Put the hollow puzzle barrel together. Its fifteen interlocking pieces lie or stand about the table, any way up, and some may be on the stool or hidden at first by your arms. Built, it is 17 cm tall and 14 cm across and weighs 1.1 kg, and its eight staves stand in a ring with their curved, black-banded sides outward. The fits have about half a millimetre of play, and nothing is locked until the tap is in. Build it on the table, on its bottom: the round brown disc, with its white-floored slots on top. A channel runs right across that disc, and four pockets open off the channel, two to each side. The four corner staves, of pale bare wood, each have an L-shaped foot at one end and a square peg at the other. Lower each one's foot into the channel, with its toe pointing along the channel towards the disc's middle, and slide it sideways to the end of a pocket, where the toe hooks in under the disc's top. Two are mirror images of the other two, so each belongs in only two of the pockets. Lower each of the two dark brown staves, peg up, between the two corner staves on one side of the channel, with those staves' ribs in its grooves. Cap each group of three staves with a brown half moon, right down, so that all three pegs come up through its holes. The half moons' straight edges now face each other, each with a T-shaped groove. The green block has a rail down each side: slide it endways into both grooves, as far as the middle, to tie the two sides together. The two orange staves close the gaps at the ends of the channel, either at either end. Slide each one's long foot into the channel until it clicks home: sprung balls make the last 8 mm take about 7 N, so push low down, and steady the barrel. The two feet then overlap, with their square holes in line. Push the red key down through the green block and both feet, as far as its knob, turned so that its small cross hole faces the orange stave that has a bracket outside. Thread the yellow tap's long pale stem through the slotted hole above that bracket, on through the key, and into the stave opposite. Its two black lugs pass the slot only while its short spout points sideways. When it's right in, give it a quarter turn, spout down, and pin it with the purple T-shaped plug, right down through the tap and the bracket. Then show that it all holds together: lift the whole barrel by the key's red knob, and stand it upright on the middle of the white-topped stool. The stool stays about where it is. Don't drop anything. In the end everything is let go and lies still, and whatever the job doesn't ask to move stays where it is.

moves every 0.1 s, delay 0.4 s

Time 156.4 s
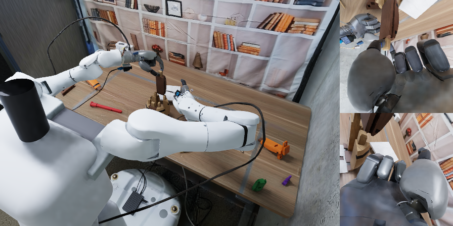C547 R518687484458492590494401488052e556621355 L490663476549586485538495592009e358658435

L500504500
L500502499
hold
hold
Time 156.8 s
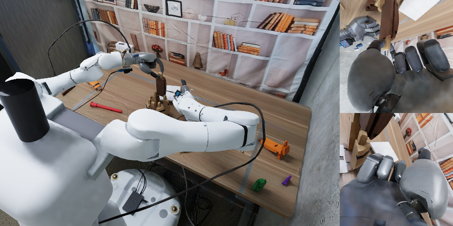C547 R518687484458492590494401488052e556621355 L490666476549586485538495592009e357658434

L500502499
L500503500
L500503500
L500504500500501500494
L500504500
L500504500
